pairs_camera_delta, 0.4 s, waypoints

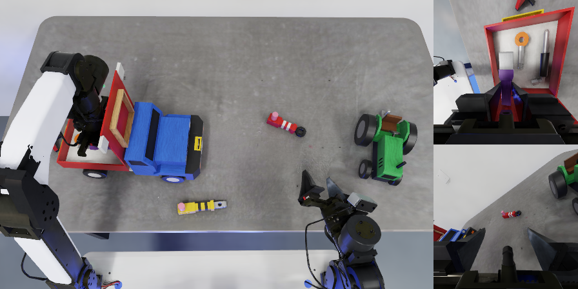R 248 83 751, -18 -75 63, 80 26 54, 88. L -280 -3 757, -4 56 83, 14 -82 56, 22. Camera 835, 1 -41 -91

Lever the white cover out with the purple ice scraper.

R: position x=-9 y=-11 z=-13 rotation rx=-6.1 ry=-6.0 rz=+2.0 | L: position x=-20 y=-8 z=-45 rotation rx=+8.2 ry=+1.9 rz=-3.0 grip=-22
